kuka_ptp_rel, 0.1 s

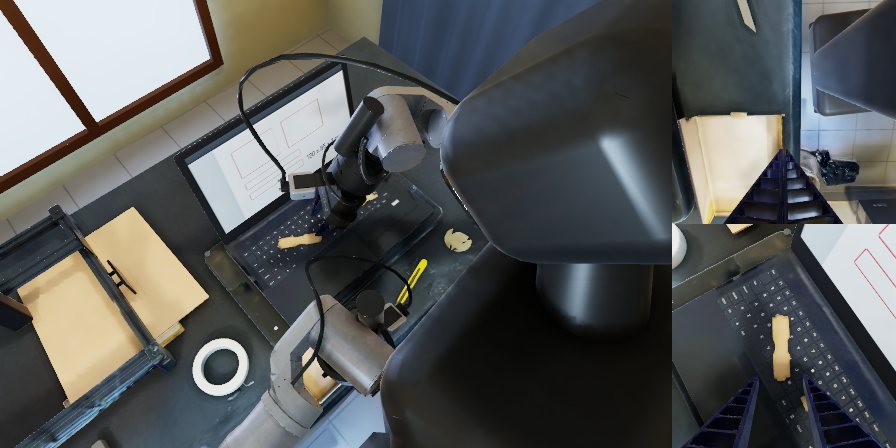R joints -39 -44 35 -114 -53 77 -89, 393 -82 98, 29 41 -86, 82 -58 0, 45. L joints -35 39 -64 -134 39 95 97, 159 60 26, -2 -17 -98, -100 10 0, 3. Camera 71 207 845, 34 -37 -87, -73 -68 0

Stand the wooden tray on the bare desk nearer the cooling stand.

R: GRIP(46.5)
L: PTP_REL {A1 -1.28, A2 0.41, A3 -1.06, A4 -0.05, A5 0.36, A6 -0.63, A7 -1.09}
L: GRIP(30.4)
